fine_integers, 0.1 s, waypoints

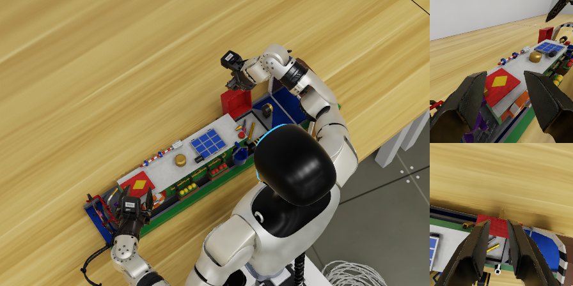R 380 -181 164, 49 6 -87, 20 -98 5, 22. L 289 176 152, 70 -69 -19, -71 -71 -1, 45. Camera -308 417 1554, 37 -29 -88, -62 -79 0
38020,-18101,16358,-30145,-3262,-7936,2158,28853,17601,15180,19502,-8123,16098,4463

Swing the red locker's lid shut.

39506,-18394,14948,-30657,-265,-6916,2128,28823,17630,15098,19509,-8045,16196,4532
